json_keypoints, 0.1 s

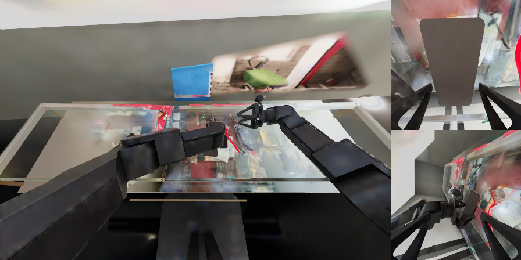R 553 -175 144, 11 94 -31, 21 -33 -92, 95. L 477 -49 13, -1 0 -100, -7 -100 0, 91. Base. Camera 217 23 611, 51 2 -86, 0 -100 -2
{"right": {"points": [540.1, -288.6, 180.9, 541.4, -156.5, 196.6, 565.1, -194.2, 90.5]}, "left": {"points": [477.8, -48.6, 133.4, 472.7, -104.2, 13.6, 481.0, 6.1, 13.1]}, "base": [0.0, 0.0, 0.000]}

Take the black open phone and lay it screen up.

{"right": {"points": [540.1, -288.6, 180.9, 541.3, -156.3, 197.2, 565.1, -194.4, 90.0]}, "left": {"points": [473.3, -49.2, 134.8, 466.8, -104.7, 14.8, 474.6, 6.8, 14.9]}}
